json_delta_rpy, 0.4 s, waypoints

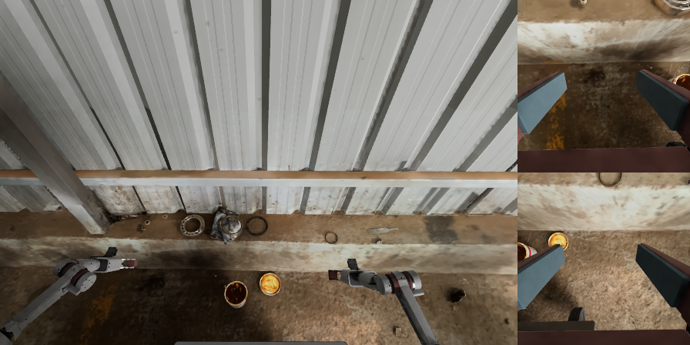R 489 -307 122, 46 0 -89, -1 -100 0, 78. L 532 521 121, 46 1 -89, -1 -100 -1, 78. Base. Camera 113 -1 1039, 70 1 -71, 0 -100 -1

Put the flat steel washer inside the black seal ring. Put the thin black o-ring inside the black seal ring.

{"right": {"rotation": {"roll": 0.0, "pitch": 0.0, "yaw": -0.1}}, "left": {"position": {"x": 0.2, "y": 0.2, "z": 0.1}, "rotation": {"roll": 0.1, "pitch": -0.1, "yaw": 0.0}}, "base": {"forward": 19.2, "left": -0.2, "turn_left": -0.1}}
